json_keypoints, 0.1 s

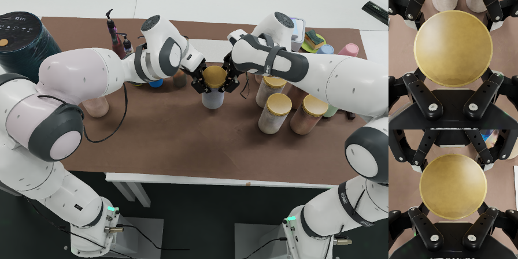R 454 -52 175, -1 46 -89, 100 1 0, 83. L 453 -9 169, 2 -53 -85, -100 -4 0, 84. Camera -196 18 1077, 44 2 -90, 5 -100 0
{"right": {"points": [454.8, -106.8, 281.2, 402.8, -52.5, 174.5, 505.6, -51.2, 174.6]}, "left": {"points": [450.8, 54.5, 270.4, 401.1, -11.2, 168.7, 505.4, -7.5, 168.9]}}

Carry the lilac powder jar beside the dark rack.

{"right": {"points": [471.7, -157.5, 280.4, 425.9, -99.3, 175.5, 517.5, -98.8, 175.8]}, "left": {"points": [472.9, 5.4, 269.8, 427.2, -58.6, 168.3, 518.7, -57.9, 167.9]}}
